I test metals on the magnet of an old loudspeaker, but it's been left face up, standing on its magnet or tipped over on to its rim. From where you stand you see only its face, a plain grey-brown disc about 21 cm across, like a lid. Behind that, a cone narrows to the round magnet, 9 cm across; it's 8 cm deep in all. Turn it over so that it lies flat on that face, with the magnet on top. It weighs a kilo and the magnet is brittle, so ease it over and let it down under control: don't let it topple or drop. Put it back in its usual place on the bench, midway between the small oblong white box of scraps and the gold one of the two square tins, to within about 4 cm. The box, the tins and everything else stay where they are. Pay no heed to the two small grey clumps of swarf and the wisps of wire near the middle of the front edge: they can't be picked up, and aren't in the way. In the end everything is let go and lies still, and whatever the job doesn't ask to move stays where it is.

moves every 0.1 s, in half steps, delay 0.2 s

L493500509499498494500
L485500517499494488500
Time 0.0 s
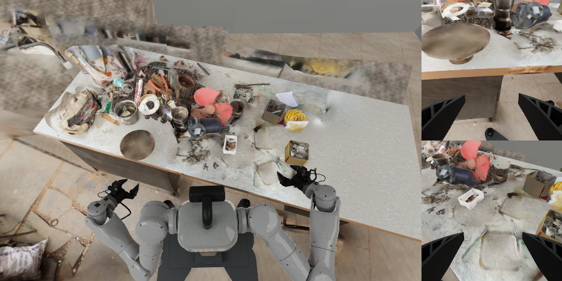C561 R596772357464556574591502542080e594741235 L394802353531557576593498464081e428786251

L467498541498488478500e447490514
L449496559497484468500e426486528
L433498566493484464500
L424492575495480462500
L421486581497480464500
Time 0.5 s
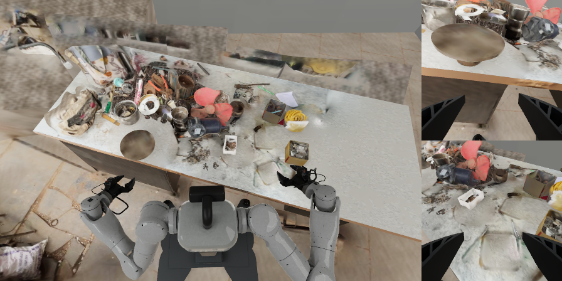C561 R596772357464556574591502542080e594741235 L385803361534553578594478474081e418785256

L421486583497480464500e426476570
L423486585497480462500e430470572
L426494578495480462500
L437494582496478458500
L447494585496476454500
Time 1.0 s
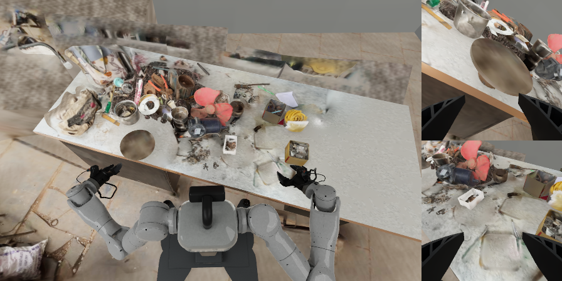C561 R596772357464556574591502542080e594741235 L368801379536545582585448491081e402782273

L472500573496478458500
L488516553491480463500
L503522532492486473500e480480500
L509520515495492484500
L506512505498498494500
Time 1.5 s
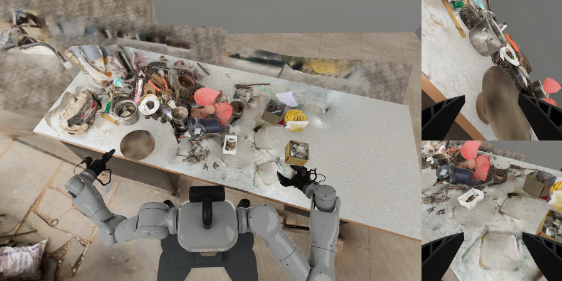C561 R596772357464556574591502542080e594741235 L357801397534534588560420508081e393775286

L504504502e498496498
hold
hold
hold
hold
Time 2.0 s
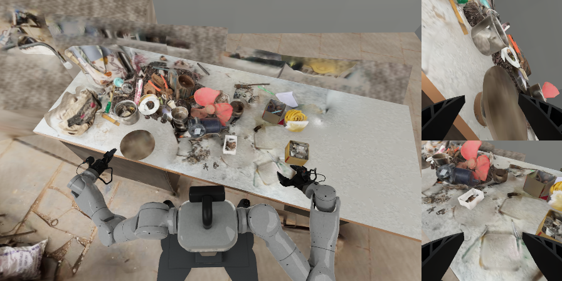C561 R596772357464556574591502542080e594741235 L359803399534533588554416511081e392774286

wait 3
L509506507
L517512517
L533518529
L541524537e504504506
L545526538e500502504
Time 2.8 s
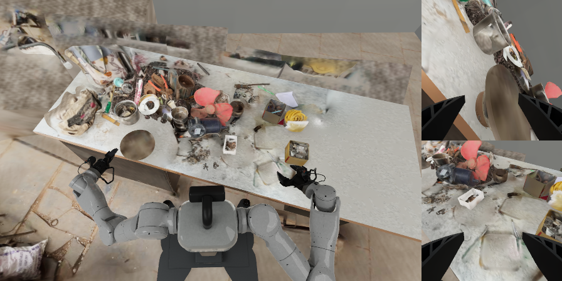C561 R596772357464556574591502542080e594741235 L360805401533534588554417512081e393775286

L543530533
L537522531
L532516527
L522510518e494494501
L515506513e488486497
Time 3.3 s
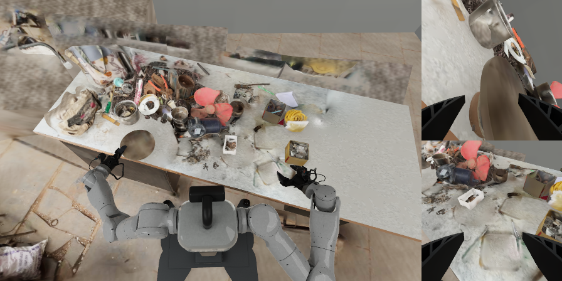C561 R596772357464556574591502542080e594741235 L369812409533534588554417512081e394777289

L506506501
hold
hold
hold
hold
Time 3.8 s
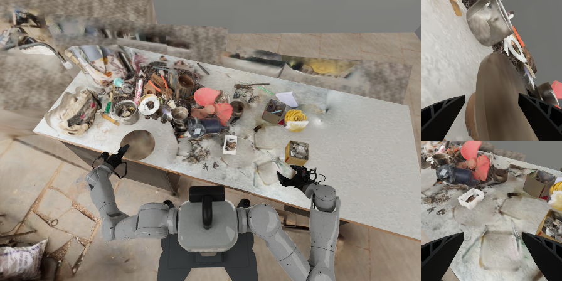C561 R596772357464556574591502542080e594741235 L372813412534534588554416512081e394776289

L500498500500500500460
L500500500500500500460
L500500500500500500460
L500500500500500500460
L500502500500500500460
L500502500500500500460
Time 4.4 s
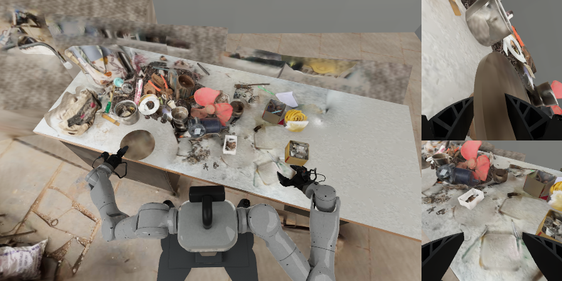C561 R596772357464556574591502542080e594741235 L372813412534534588554416511043e394776289

L500500500500500500460
L502498500498500504490
L504494502499500506490
L510486503495500516490
L514478505494502525490e484482475
L525470510495510533490e472468482
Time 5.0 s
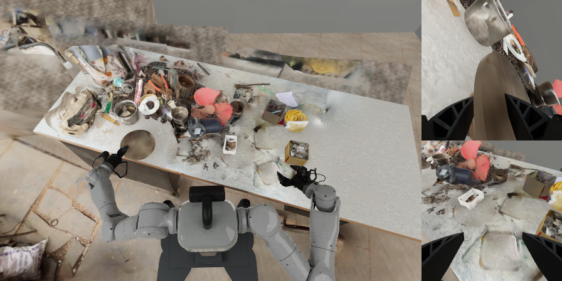C561 R596772357464556574591502542080e594741235 L373812412532536587557419513043e393775288

L529468516493516541490
L534466519494522543490
L538470521496526543490
L540474519498528542490e463444515
L542476517500528542490e465442513
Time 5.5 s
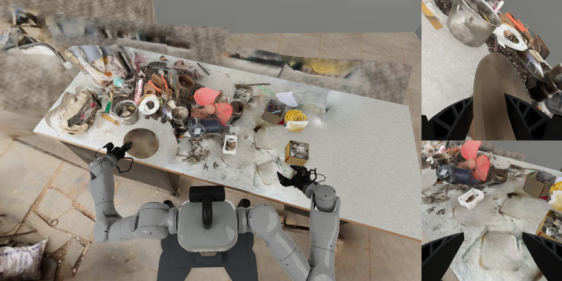C561 R596772357464556574591502542080e594741235 L378805415528549583579439509043e388770286

L545480508500526544490
L547482504502522544490
L550482498504516544490
L550480494506510544490
L552470494506508542490
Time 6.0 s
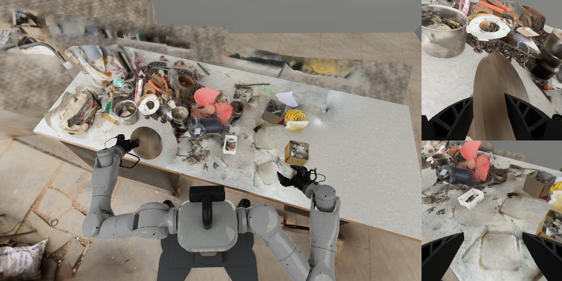C561 R596772357464556574591502542080e594741235 L390799419523560576597478488042e381758289

L552458498505506540490e490476503
L558458501509512539490e487470509
L560462503509518539490
L556470501509518533490
L550476500508516529490
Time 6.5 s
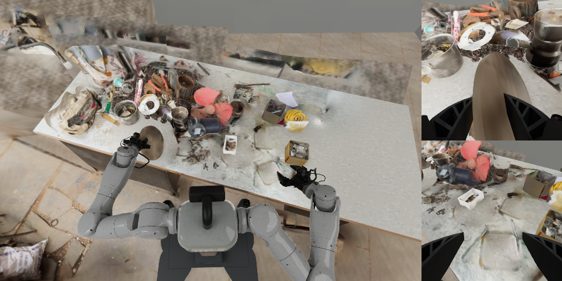C561 R596772357464556574591502542080e594741235 L401792418506562578598513482041e379754288

L536484501506512520490
L524488500505508512490e493476509
L512492501502504504490e492478505
L506494501
L502494502
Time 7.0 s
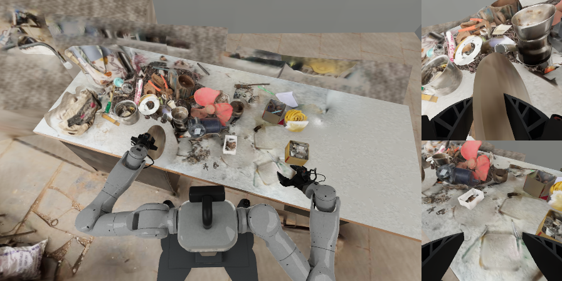C561 R596772357464556574591502542080e594741235 L411788417501558581589535473041e378750291

L502496502
L502496502
L502496502
L502496502
L502496502
L502496502
L502496502
L502496502
hold
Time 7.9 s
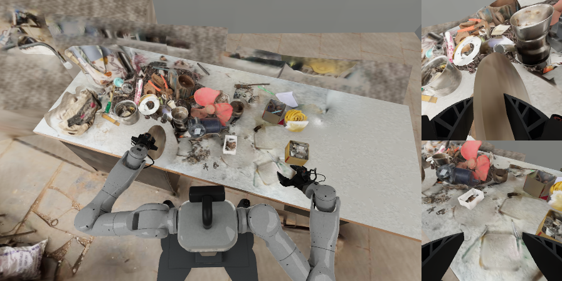C561 R596772357464556574591502542080e594741235 L412788417502559581589535472041e377748291

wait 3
L506496499502502506490
L512494499505504510490
L528492496505508518490
L540490493508512525490
L549492486511518531490e497488508
L555494481513522535490e497484506
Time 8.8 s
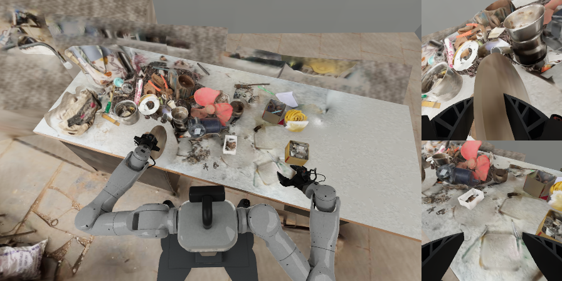C561 R596772357464556574591502542080e594741235 L416787417500556583584545469040e377748292

L556498473513524537490
L553500467513524537490
L547504462515522537490
L543508458517522535490
L536512453521522534490
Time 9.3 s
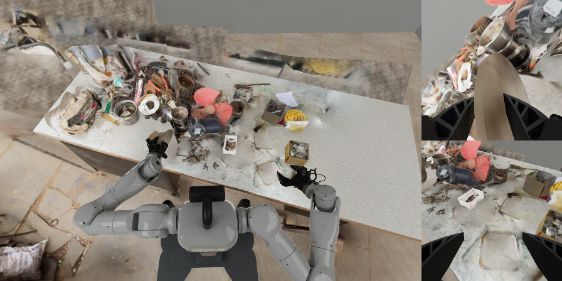C561 R596772357464556574591502542080e594741235 L430786410501546589558572462039e377746293

L532516449523520534490
L526522448525518532490
L524524446526518528490
L519532440524516524490
L515538437522514522490
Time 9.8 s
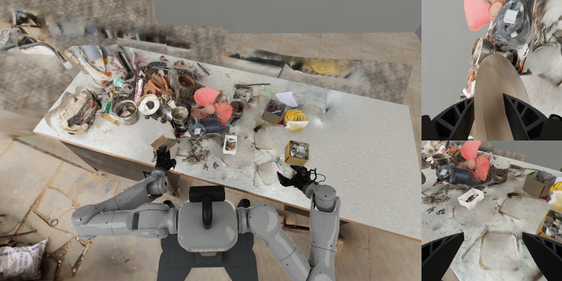C561 R596772357464556574591502542080e594741235 L439790398508529595526592470039e376743289

L511544439513512513490
L509550441504512506490
L501548460504508506464
L492544477507504507466
L484534501507502507466
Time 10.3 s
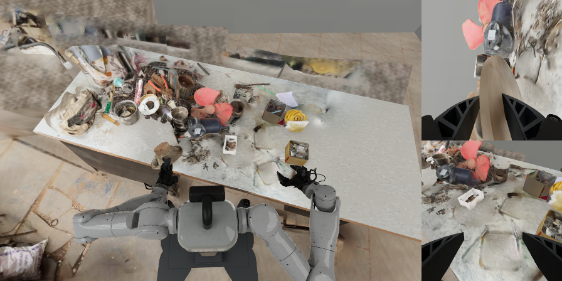C561 R596772357464556574591502542080e594741235 L444799384518515597511598483035e376744286

L477526518504502506467
L471512539
L466504551
L468496551
L472494545e504512500
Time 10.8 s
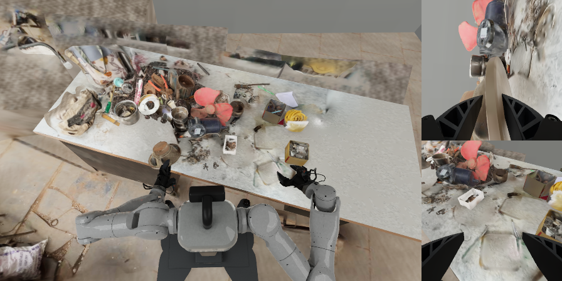C561 R596772357464556574591502542080e594741235 L440806387521513597507599486033e377747286

L480494530e504512496
L485496517
L495498506
L496498504
L496498502
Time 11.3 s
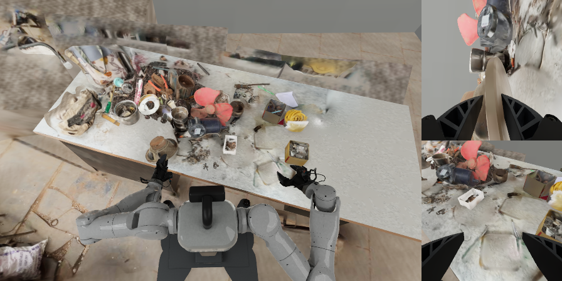C561 R596772357464556574591502542080e594741235 L436805395520512597507599486032e377749286

L496498502
L496498502
L496498502
L496498502
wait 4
L502498500494496502540
L504496500488494503540
L510498499482492504540
L512502499478490506520
